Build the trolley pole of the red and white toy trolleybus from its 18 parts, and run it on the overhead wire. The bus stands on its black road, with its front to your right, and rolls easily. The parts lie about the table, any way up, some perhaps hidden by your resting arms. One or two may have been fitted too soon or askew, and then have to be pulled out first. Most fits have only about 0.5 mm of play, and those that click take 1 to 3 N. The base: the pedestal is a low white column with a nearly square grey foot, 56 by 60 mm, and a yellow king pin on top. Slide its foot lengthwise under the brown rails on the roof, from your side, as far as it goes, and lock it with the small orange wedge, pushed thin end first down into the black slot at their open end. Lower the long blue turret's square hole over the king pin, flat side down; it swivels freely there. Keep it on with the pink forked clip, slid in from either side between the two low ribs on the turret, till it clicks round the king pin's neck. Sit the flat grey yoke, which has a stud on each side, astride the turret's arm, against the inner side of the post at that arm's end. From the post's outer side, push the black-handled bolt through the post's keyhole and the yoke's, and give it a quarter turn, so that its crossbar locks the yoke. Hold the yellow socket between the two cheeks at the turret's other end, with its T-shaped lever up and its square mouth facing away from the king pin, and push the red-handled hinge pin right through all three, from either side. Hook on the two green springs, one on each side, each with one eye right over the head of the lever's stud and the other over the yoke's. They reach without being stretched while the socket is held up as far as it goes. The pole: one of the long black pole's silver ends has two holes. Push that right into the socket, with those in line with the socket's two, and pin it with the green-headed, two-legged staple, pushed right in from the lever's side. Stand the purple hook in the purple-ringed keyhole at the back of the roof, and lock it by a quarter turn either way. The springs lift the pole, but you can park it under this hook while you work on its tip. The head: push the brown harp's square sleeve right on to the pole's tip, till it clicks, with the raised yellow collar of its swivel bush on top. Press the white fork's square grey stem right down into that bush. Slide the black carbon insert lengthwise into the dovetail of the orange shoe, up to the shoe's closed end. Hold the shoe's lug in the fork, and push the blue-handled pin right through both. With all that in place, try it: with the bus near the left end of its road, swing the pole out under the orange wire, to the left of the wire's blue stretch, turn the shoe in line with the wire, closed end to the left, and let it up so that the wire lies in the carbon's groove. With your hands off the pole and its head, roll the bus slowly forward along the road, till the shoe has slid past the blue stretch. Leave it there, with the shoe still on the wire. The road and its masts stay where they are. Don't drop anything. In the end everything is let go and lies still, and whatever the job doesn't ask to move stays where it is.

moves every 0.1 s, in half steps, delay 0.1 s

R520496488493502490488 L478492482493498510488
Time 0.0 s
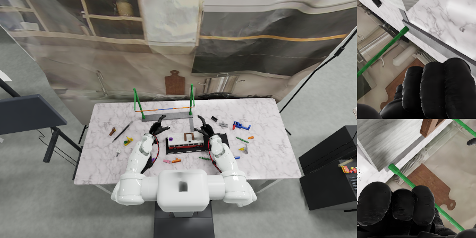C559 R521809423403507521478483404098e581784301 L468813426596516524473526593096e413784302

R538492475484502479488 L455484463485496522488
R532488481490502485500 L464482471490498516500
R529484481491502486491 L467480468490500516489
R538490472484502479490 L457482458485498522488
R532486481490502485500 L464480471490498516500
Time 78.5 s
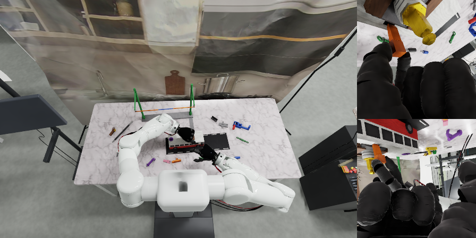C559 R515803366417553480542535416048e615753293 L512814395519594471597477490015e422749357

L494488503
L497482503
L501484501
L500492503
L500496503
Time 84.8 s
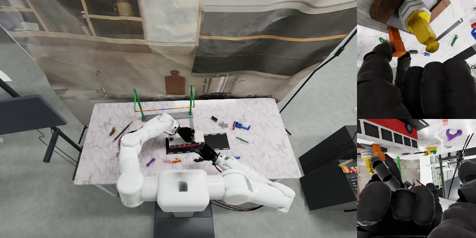C559 R515803366417553481542535416048e615753293 L511815395517593469597479491015e425747359

hold
L500504500
L499508501
L500512503
L499514501499498499490
L500510500
L499506499
hold
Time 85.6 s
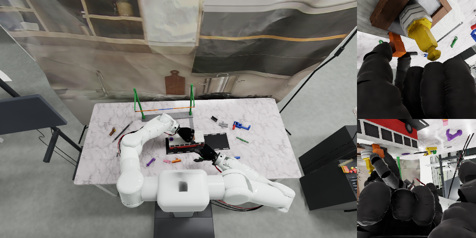C559 R515803366417553481542535416048e615753293 L511817396518593468597479492015e426748359

hold
L500502500500500500514
L500502500500500500506
hold
hold
hold
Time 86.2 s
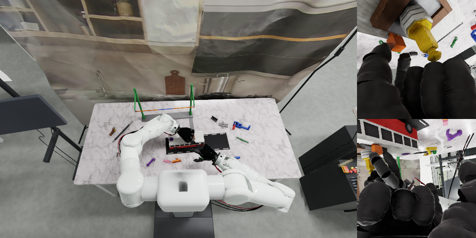C559 R515803366417553481542535416048e615753293 L511817396518593468597479492018e426748359

hold
L500500500500500500507
L499500499500500500507
L499500499500500500509
L499500499500500500507
hold
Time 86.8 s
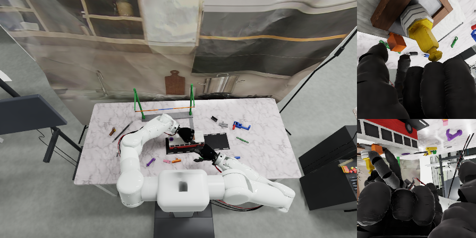C559 R515803366417553481542535416048e615753293 L511817396518593468597479492025e426748359

hold
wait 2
R519514518500512511500
R539526537502522521500
R532528525499516513500
R532528525497516511500
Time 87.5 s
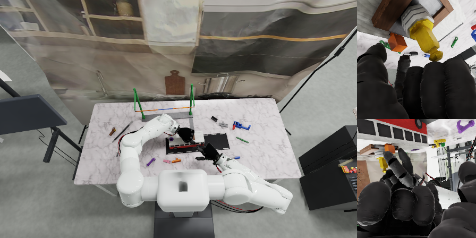C559 R519805371412546489531539413048e613757292 L511817396518593468597479492027e425748359

R540526536500522520500
R532526528499516513500
R533524529497514506500 L499482499
R543520539496518507500 L498464496
R536518532497514506500 L499466499
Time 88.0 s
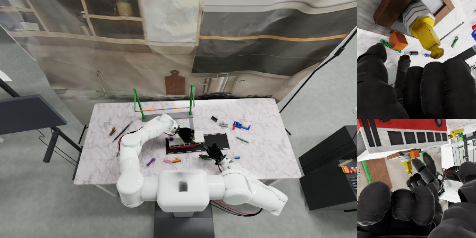C559 R528810378407536502514540410048e609762291 L511816395517593468598479492027e424747359

R539514532496512499500 L494474497501496501500
R549516541494516494500 L489480495502490504500e459480494
R547514537496516493500 L490480493501492501500e463480495
R547514537494514489500 L481498488502488504500
R555514541490512485500 L477508486503480506500
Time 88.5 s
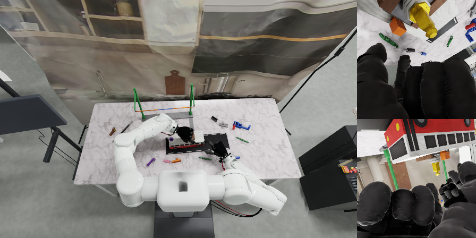C559 R539814387409539513502536407048e609762291 L509810394518594470598481499027e415744357

R555510541490512485500 L477508484503480506500
R555508541491512483500 L478506479502480504505
R553510543490514482500 L477510481502478504505
R553506543491512483500 L477512481502480504500
R552506541491512483500 L477512481502480504500
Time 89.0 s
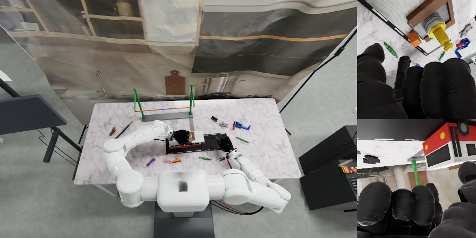C559 R553818397417553518496526404048e612758294 L502814391518595476597486519030e402745349

R556510545490514482500 L477512481502476507500
R553508543490512482500 L477512481500478506500
R555506544490512482500 L478510479502480504500
R559508545490514482500 L476512482503478506500
R556508543491514483500 L478512482502478504500
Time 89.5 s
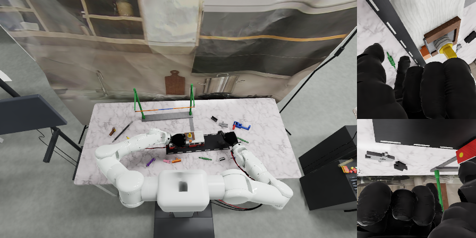C559 R566821408429568520489517402048e614756297 L496817387517597482592491539031e393746340

R555508544491514483500 L478512482500478506505
R556508545490514482500 L477512481502478507505
R553508543491512483500 L478512482502478504500
R550510543490512485500 L478514479502478504500
R553512543488514483500 L476516479502478507500
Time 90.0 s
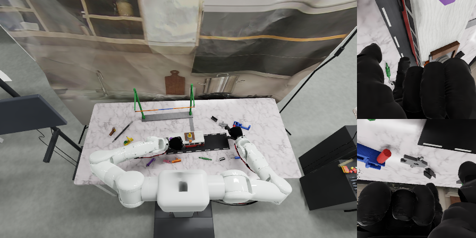C559 R580824419443580520479510403048e614756303 L490820384516598487582494557034e387747333

R550510543491512483500 L477514478500480506500
R550510543491512483500 L478514479500478506500
R555512544488514483500 L476516479502478507500
R552510544488512483500 L480514478500480506500
R552510544490512482500 L478514479500478506506
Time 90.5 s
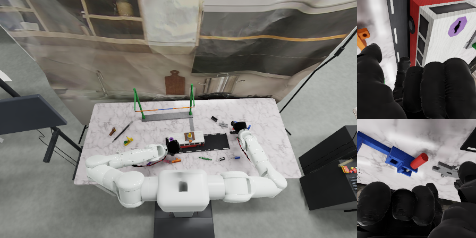C559 R594827429459590517469504405048e611758311 L483824380512599492568498573034e384747327

R553512546490514482500 L477516481502476507506
R550510543490514485500 L478516479500480506500
R550510543490514485500 L480516478500480506500
R553510543491512483500 L478514482502478504500
R546510539491512486500 L483514481502482504500
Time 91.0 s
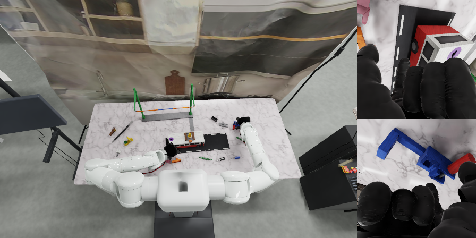C559 R607830440475596512459501409048e605760323 L477827377508600496551499586039e383749323

R529508525493508490500 L488510486500488503500
R509502511 L486512483499484504500
R501502501 L478514485502478507500
L484514479500480506500
L495508485499490501500
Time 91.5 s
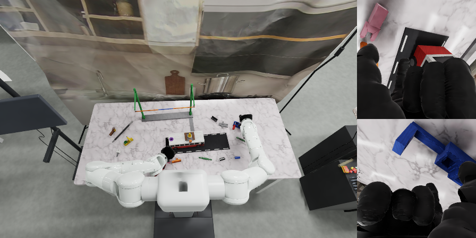C559 R613831444481598509455500411048e602760330 L471830374503600498535500594039e383751321

L496506490500494500505e503512489
L493506493501490501505
L489508492500488503500
L494506492500490503500
L494506492501490501500
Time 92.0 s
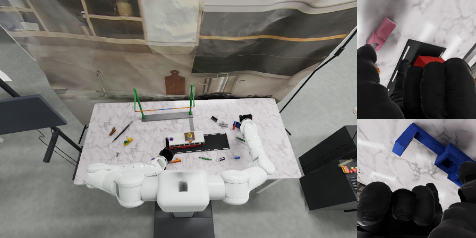C559 R613831444481598509455500411048e602760330 L468832372501600499526501597043e384754319

L494508492501490501500
L496506493
L501504496
hold
hold
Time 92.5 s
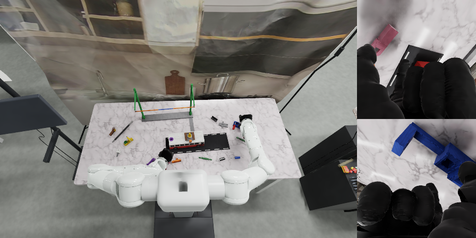C559 R612832444481598509455500411048e601760330 L467833370500600500520500598043e385755319

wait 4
R499516501500500500495 L496518502500502500488
R497530503500500500495 L493534502500502500488
R499530499 L492532500499502501495
R501524499 L494526500499502501495
R501520501 L496522502
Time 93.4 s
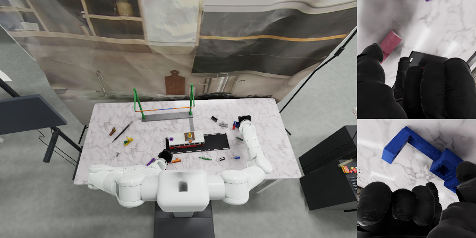C559 R612836444481598509455500411045e599762331 L466838371500600500522500598031e385756319

R499520501 L497522500
R500512500 L499512499
R501510499 L499510499
R500512500 L497512500
R500512500 L497512500
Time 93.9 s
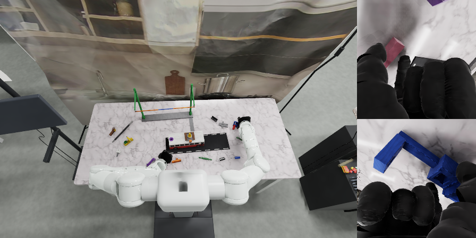C559 R612840444481598509455500411045e597763333 L466842371500600500522500598028e386757319

R500510500501500501489 L500508500500500500495
R500508500501500501489 L500508500500500497495
R500508497500500500464 L500508500500500497493
R501504499500502500467 L497506500500500500495
R500504497499502499473 L496504502500500503483
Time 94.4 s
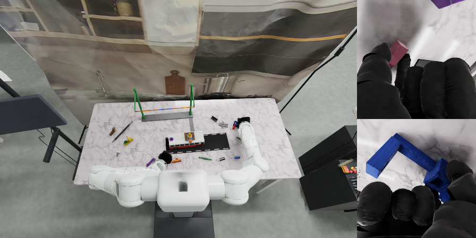C559 R612842445481598510455501411030e596763334 L466844371501600499522500598018e386758318

R500504497499500499473 L497502503500500503485
R500504497499500501473 L499500501500500500492
R500504497 L499500501500500500492
R500504497 L497500500500500500492
R500504497
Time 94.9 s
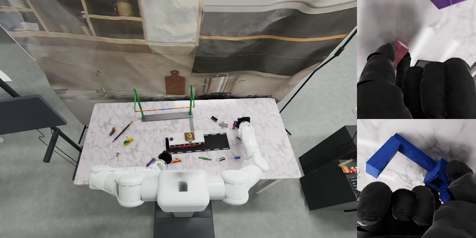C559 R612842445481598510455501411030e596763334 L465844371501600500522500598012e386758318

R500504497
R500504497
R500504497
R500504497
R500504497
R500504497
R500504497
R500504497
R500504497
R500504497
R500504497
R500504497
R500488497 L500486500
R500474497 L501472501
R503460500 L503460506
R504454504 L503458506
R503470506 L503472506
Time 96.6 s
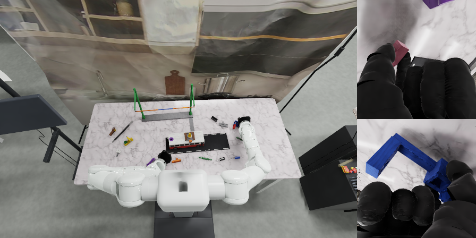C559 R611838443481598508455499411030e598762332 L465839370500600498522501598012e385756318

R503486506 L503488506
R504492504 L502496504
R504492504 L502496504
R504492504 L502496504
R504492504 L502496504
R503492503 L502498504
R503494503
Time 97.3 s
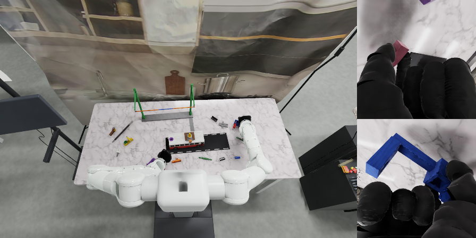C559 R611835444481598509455499411030e600761331 L465837371501600499522501598012e384754318

hold
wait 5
R464474488499494499490 L515466519505502486492
R429448476499490499490 L530434538509504470492
R405436472500484500490 L534416549511504466492
R403438471500484500490 L532416547511506466492
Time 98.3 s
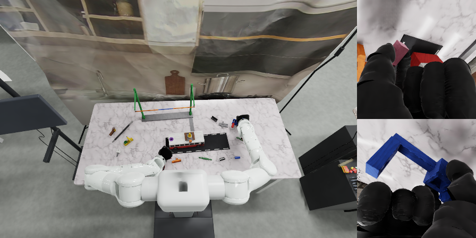C559 R604828441481598508458499409030e604759327 L470829376515599503524494597012e382752317

R406438471501484501490 L534416549512506464492
R405438469500484503490 L532418547512504467492
R409438468500486500490 L532418547512504467492
R409436471500486500490 L535418547512504464492
R407440469500484500490 L531420549511504466492
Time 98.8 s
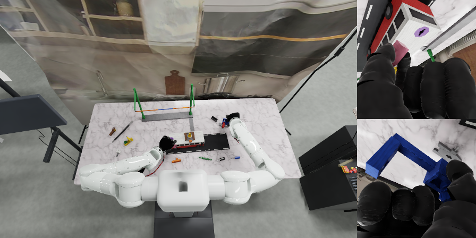C559 R581812434480598505469499405030e610754322 L480808387546588510523477594012e379748316

R407440469500484500490 L531422549511504466492
R417452473500488500490 L529430545511504471492e507516501
R426466476500488500490 L525442538509504476492e510520501
R433476477500488500490 L522450529507502476492
R430482477500490500490 L512474517503502486492
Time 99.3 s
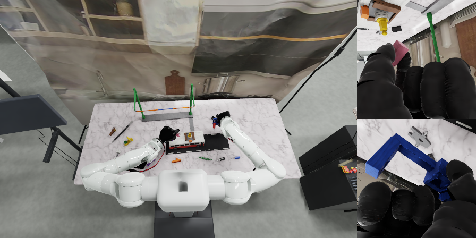C559 R562800427480598502480498402030e611752323 L487789398568571515519462591012e381750317

R426486476500490500490 L503496503
R424488475500488503490 L499504499
R426494476500488503490
R426498476500488500490e476526513
R423500473500488500490
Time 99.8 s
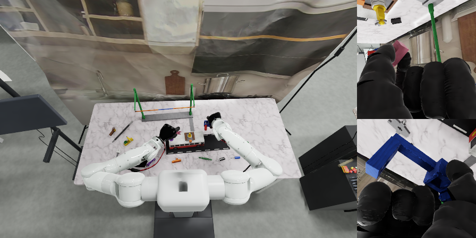C559 R545797422479598501489499401030e608755326 L488787400571568515518461590012e381750317

R452502481499492501490
R454504481499492501490
R440502479500492500490
R422500472499488501490
R450500483499492501490
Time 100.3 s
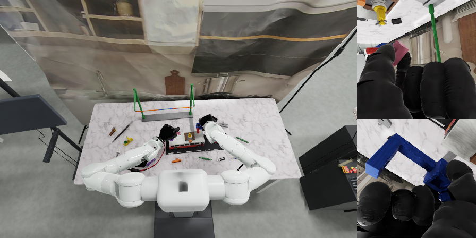C559 R531797417479598499496498400030e602760329 L488787399571568515518461590012e381750317

R454500484500492500490
R440502479500492500490
R430500475499490501490
R452500481500492500490
R463504487500494500490
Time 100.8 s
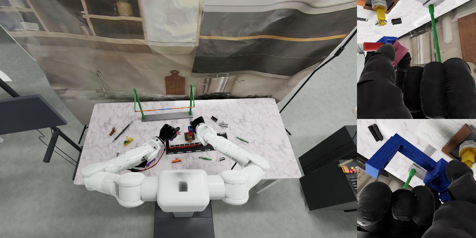C559 R518797412479598497503498400030e597763333 L488787399571568515518461590012e381750317

R463508487500494500490
R467510488
R474510489499496501490
R480506492
R489510495
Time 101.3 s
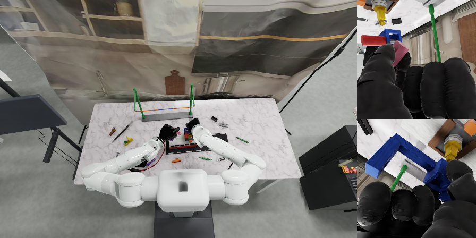C559 R511798410479598497507498400030e593765335 L488787399571568515518461590012e381750317

R493514496
R496518496
R494520494
R496520496
R494512497
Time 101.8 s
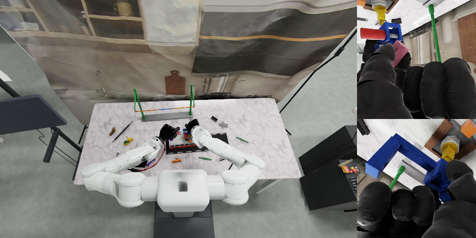C559 R510801410479598496507498400030e593766334 L488787399571568515518461590012e381750317

R496506496
R496502496
R496502496
R496502496
R496502496
R497502497
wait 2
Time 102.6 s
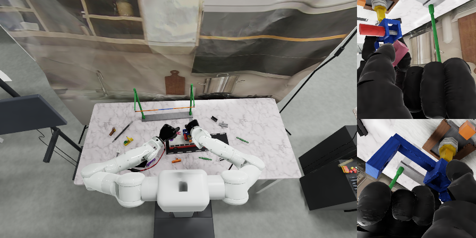C559 R509802409479598496507498400030e592766334 L488787399571568515518461590012e381750317

hold
R500506500
R500512500499498499490
R500516500
R500514500
R500514500
R501514501
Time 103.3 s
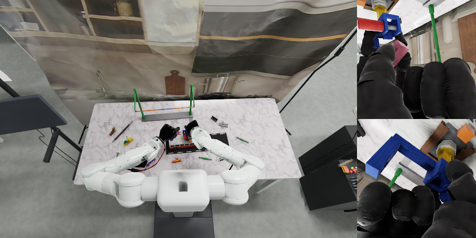C559 R509805409479598495508497400030e592767334 L488787399571568515518461590012e381750317

R501514501
R501514501
R500514500
R500514500
R501510501
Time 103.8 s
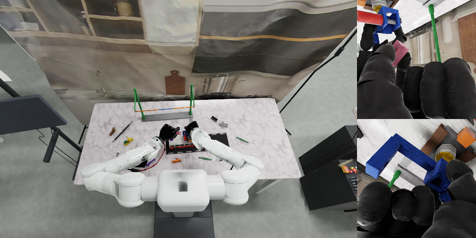C559 R509808409479598495508497400030e592767333 L488787399571568515518461590012e381750317

R501504501
hold
hold
R500504500
R500508500500498500490
R501512499
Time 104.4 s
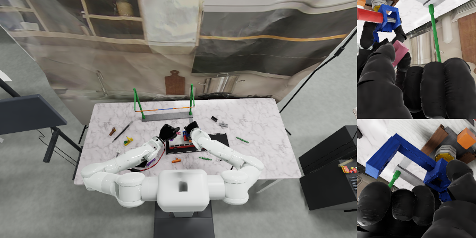C559 R509808410479598496509497400030e592768333 L488787399571568515518461590012e381750317

R504516498
R506516500
R504516501
R504516501
R504516501
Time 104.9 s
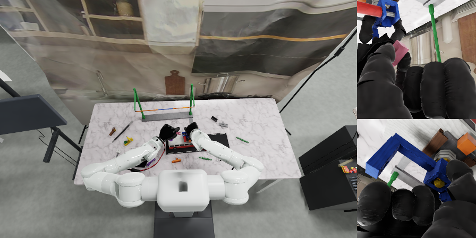C559 R509811409479598495509497400030e592768332 L488787399571568515518461590012e381750317

R503512500
R503506500
R503502500
R503502500
R503502500
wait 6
R501502499500488500490
R500502500500478500490
